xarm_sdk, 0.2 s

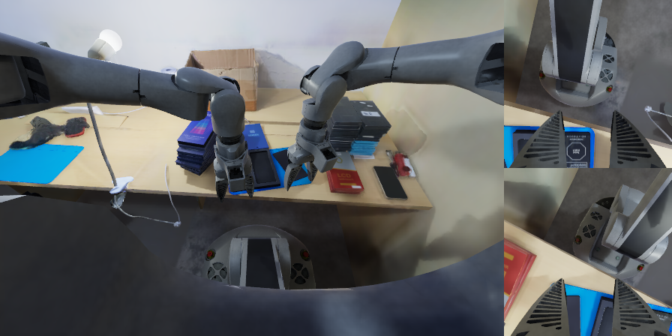R 207 -132 78, 0 0 -100, -41 91 0, 86. L 148 81 79, 0 0 -100, -20 98 0, 86. Base. Head 0 47. Camera -233 26 624, 68 0 -73, 1 -100 0
right.set_servo_cartesian([207.2, -132.2, 78.4, -179.8, -0.2, -155.9])
right.set_gripper_position(607)
left.set_servo_cartesian([148.5, 80.8, 79.0, 180.0, 0.1, -168.2])
left.set_gripper_position(608)
base.move(0.0, 0.0, 0.0)
head.move(0.0, 46.8)

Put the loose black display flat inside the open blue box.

right.set_servo_cartesian([207.5, -132.4, 78.4, -179.7, -0.2, -155.8])
right.set_gripper_position(609)
left.set_servo_cartesian([148.5, 80.8, 79.0, 180.0, 0.2, -168.3])
left.set_gripper_position(602)
base.move(9.7, 0.2, 0.0)
head.move(0.0, 46.6)
